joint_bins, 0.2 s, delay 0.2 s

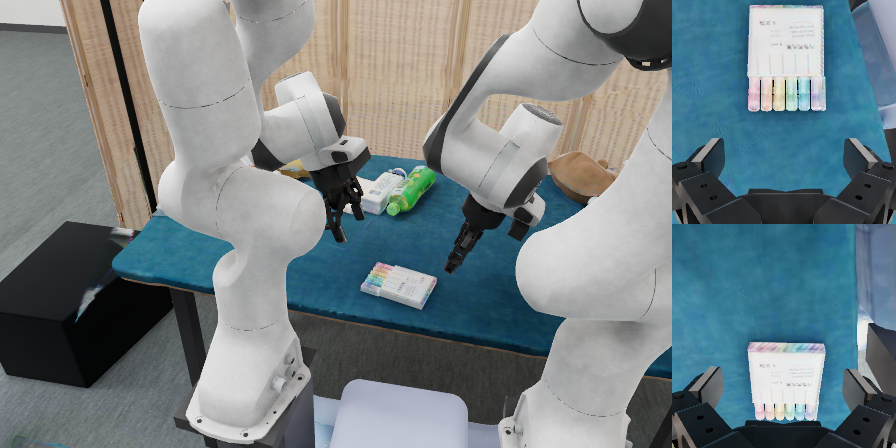R joints 17 -13 23 -168 58 161 40, 290 -42 118, 5 30 -95, -99 16 -1, 85. L joints -9 -12 5 -166 -39 146 85, 322 181 116, -4 -38 -93, -99 15 -1, 85. Camera -574 -76 753, 79 26 -56, 31 -95 0

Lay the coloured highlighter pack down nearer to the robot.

128 128 128 128 128 128 128 254 128 128 128 128 128 128 128 255
